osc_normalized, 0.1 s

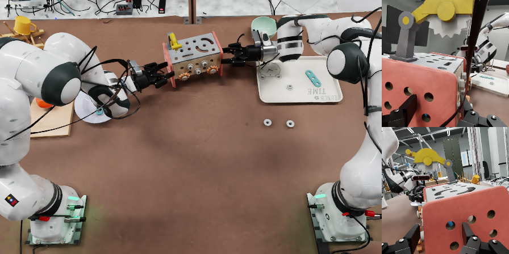R 628 -126 114, -6 100 -3, 99 6 -14, 66. L 562 108 112, 47 -88 -4, -87 -47 14, 65. Camera -188 -2 1049, 44 2 -90, -1 -100 -2

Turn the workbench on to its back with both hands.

[0.000, 0.000, 0.000, 0.000, 0.000, 0.000, -0.47, 0.000, 0.000, 0.000, 0.000, 0.000, 0.000, -0.46]
